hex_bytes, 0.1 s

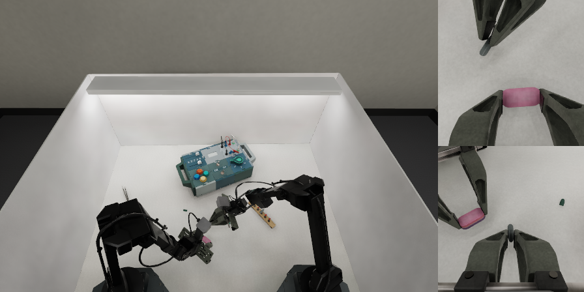R -19 917 391, -76 62 -21, -26 1 97, 5. L -47 925 316, 38 82 44, 77 -1 -64, 36. Camera 975, 1 74 67, 100 -1 0

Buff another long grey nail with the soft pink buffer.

800800800800800800FFF79A84780D85E7EE769FFF
